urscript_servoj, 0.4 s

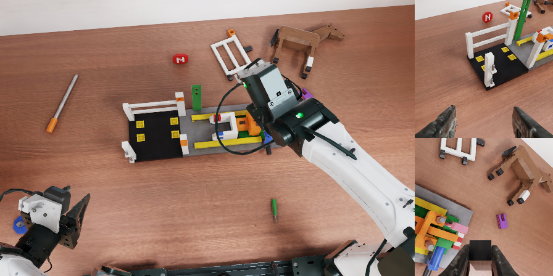R joints 29 90 75 -42 28 -10, 382 -121 218, 64 -17 -75, 34 -81 48, 16. L joints 67 60 44 -80 63 98, 188 307 218, 80 -39 -45, -44 -90 0, 40. Camera 49 61 910, 33 -4 -94, -8 -100 1
servoj([0.5027, 1.5749, 1.3070, -0.7284, 0.4815, -0.1720]) # right
rq_move(213) # right
servoj([1.1730, 1.0519, 0.7663, -1.4022, 1.1081, 1.7066]) # left
rq_move(149) # left

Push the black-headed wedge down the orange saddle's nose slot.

servoj([0.5948, 1.5369, 1.1520, -0.4322, 0.4932, 0.1341]) # right
rq_move(255) # right
